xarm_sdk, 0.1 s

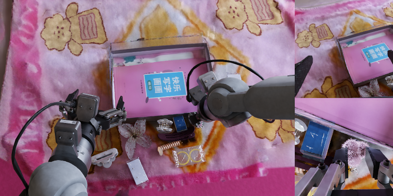R 452 -50 15, 14 8 -99, 50 -87 0, 26. L 430 212 264, 82 -12 -56, -14 -99 0, 100. Camera 94 94 1064, 38 1 -93, 2 -100 0
right.set_servo_cartesian([451.5, -49.8, 14.6, -179.9, -9.1, 29.7])
right.set_gripper_position(221)
left.set_servo_cartesian([430.4, 211.6, 263.6, -180.0, -56.1, -8.2])
left.set_gripper_position(850)

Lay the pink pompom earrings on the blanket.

right.set_servo_cartesian([452.0, -50.7, 15.6, -180.0, -9.2, 30.1])
right.set_gripper_position(0)
